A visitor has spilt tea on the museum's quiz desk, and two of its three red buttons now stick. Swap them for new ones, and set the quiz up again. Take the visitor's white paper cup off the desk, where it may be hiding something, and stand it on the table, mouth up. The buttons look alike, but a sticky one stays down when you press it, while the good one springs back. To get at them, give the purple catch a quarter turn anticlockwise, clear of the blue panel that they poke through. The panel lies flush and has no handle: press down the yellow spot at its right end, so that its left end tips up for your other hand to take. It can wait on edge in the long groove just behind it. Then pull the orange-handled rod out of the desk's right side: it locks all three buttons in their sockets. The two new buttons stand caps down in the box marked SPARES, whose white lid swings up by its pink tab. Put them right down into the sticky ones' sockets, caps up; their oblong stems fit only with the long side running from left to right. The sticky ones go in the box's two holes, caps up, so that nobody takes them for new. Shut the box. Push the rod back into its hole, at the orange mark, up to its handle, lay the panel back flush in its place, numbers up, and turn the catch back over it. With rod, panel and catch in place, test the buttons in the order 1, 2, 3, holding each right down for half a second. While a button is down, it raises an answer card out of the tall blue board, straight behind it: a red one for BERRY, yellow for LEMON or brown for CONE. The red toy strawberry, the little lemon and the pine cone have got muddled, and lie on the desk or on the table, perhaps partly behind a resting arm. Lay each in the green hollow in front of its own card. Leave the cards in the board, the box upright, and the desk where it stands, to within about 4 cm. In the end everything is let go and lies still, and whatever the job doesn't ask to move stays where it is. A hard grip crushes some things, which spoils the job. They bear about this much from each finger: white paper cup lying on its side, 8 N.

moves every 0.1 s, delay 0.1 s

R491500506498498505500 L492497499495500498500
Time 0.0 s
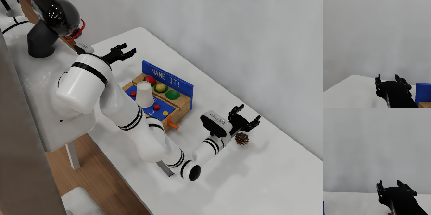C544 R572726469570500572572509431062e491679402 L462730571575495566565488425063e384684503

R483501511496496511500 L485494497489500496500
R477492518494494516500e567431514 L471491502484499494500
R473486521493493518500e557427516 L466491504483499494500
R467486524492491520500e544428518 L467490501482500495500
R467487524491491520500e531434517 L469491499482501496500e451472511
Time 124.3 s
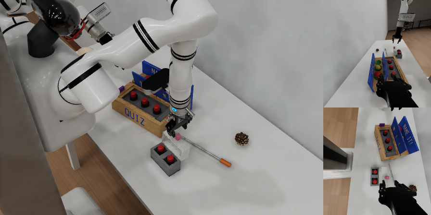C544 R509725446502596527579482559041e509594409 L463722530568557454437514424040e369657532

R501499501
R501499502
R501499502
hold
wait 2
R500510504500499500482 L503507494502500498492
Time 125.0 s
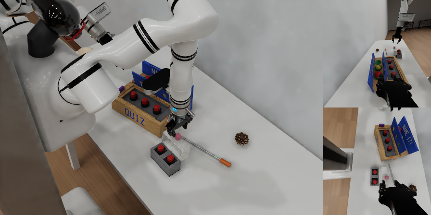C544 R509725446502596527579482559041e510594409 L463722530568557454437514424040e369658532

R500518508500499500482 L506512489504500496492
R499517503499500500488 L504511491503500497495
R499514500 L506509493
R499513501 L508509495
R500513501 L509508493
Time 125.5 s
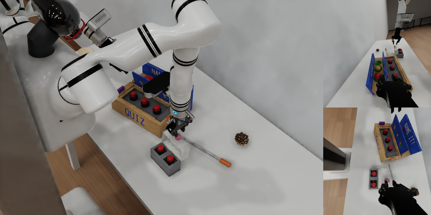C544 R510731449502596527578482559024e512600411 L465726526570556456438519424033e368661530

R499509500 L507505497
R499507500 L505505497
R499507501 L505505498
R500508501 L506505497
R500508500 L506505498
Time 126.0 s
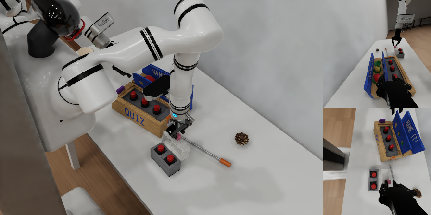C544 R510735450502596527578482559024e513603412 L468729524570556456437519424033e370663529

R499508500 L506506497
R499506500 L504504498
R499503499 L502502499
hold
hold
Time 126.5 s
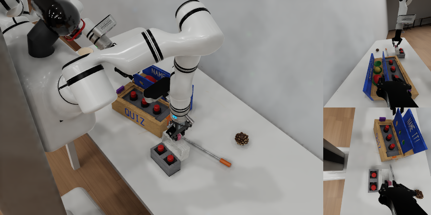C544 R510737450502596527578482559024e515606411 L470730523570556456437519424033e372664528

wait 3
R497500498503499500500
R495498497507499499500
R496498490510500497500
R496498487511500496500
R495500483511500496500
R493501483512500495500
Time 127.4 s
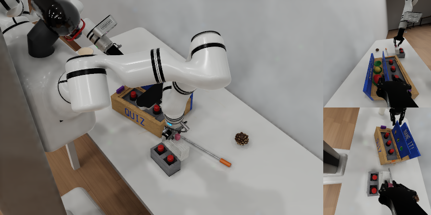C544 R506735450504590543574468559024e519615392 L470730523570556456437519425033e372664528

R492503483511500495500
R490504482510499495500
R489504484510499495500
R488505484510499495500
R487507485510498495500
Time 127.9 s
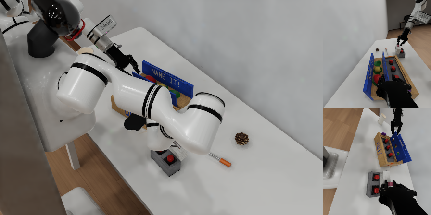C544 R502734446511578562567448553024e514631365 L470730523570556456437519425033e372664528

R487508485509498494500
R486510485508499494500
R486510487509499494500e449529460
R486512488509498493500e450527468
R485516485507498493500
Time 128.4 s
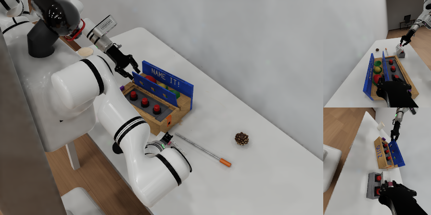C544 R498736442518562576558431543024e496644345 L470730523570556456437519425033e372664528

R487514490507498492500
R492509495507499491500
R494506497505499495500
R496505498504499496500
R498506498504499495500
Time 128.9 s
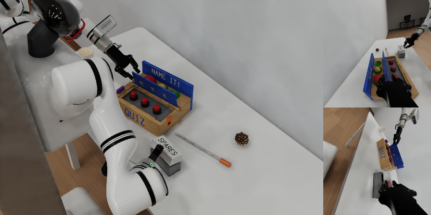C544 R493741437522552583548420536024e486654342 L470730523570556456437519425033e372664528

R496506499504500495500
R496505499503500496500
R496506499503500496500
R497507498504500495500
R497505499503500497500
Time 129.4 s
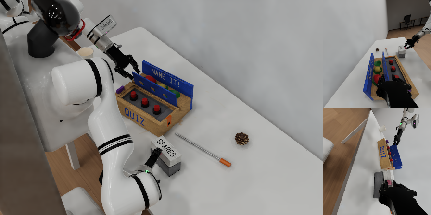C544 R492744436526544586541414531024e483659344 L470730523570556456437519425033e372664528

R498502500
hold
hold
hold
R497496490
R494491481
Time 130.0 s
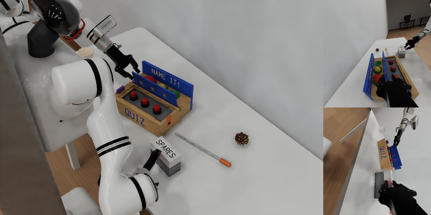C544 R491744436527542587540413530024e482661345 L470730523570556456437519425033e372664528

R494490476
R495491477
R512496484495500501500
R529500490490501503500
R527500495493500501500
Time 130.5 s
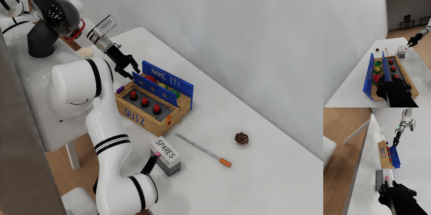C544 R492741427526546585542415533024e483654341 L470730523570556456437519425033e372664528

R525500495493499501500
R530503495490500503500
R539500496489501503500
R537500495489500503500e530471512
R538500496488500503500e530471516
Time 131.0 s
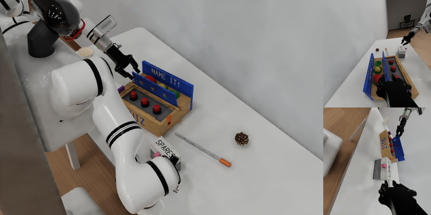C544 R507742425525560576547424545024e493643343 L470730523570556456437519425033e372664528

R540499498489500502500
R540498500489500502500
R539498501487500502500
R538496503488500502500
R537496505488500503500
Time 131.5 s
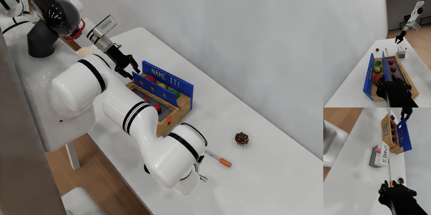C544 R525742424522576562552437558024e505631350 L470730523570556456437519425033e372664528

R540497506487500502500
R537495509489500501500
R534494511488500502500
R535495513487501503500
R530494516489500502500
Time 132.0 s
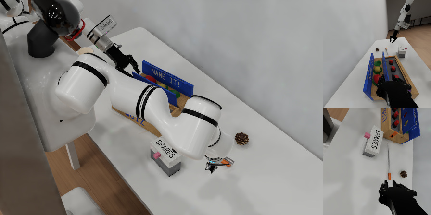C544 R542741426518588543556455569024e513625362 L470730523570556456437519425033e372664528

R526499519487500502500e517498544
R525503522484502503500
R518499524491500501500
R504507522493499502500
R498518510490501503500
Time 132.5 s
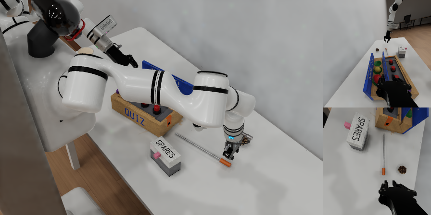C544 R554742433516596523560472575024e520626382 L470730523570556456437519425033e372664528

R497517516491501502500
R496512514493500501500
R496510510495499501500
R496509507496499501500
R496509505496500501500
